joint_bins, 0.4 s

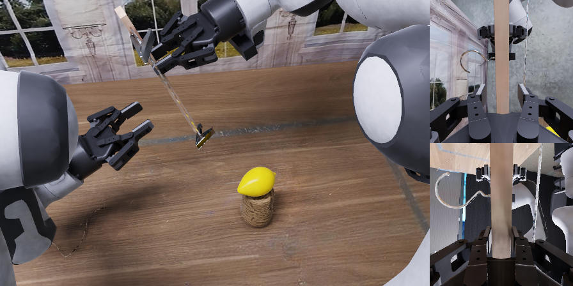R joints -6 9 9 -110 64 87 13, 502 7 405, -31 89 -33, -95 -32 0, 26. L joints -30 23 38 -145 -115 63 113, 484 61 284, 31 -89 33, -94 -33 0, 45. Camera -89 13 879, 63 -11 -77, -17 -99 0

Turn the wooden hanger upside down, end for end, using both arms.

128 128 128 128 128 128 128 0 121 122 119 131 114 140 124 135
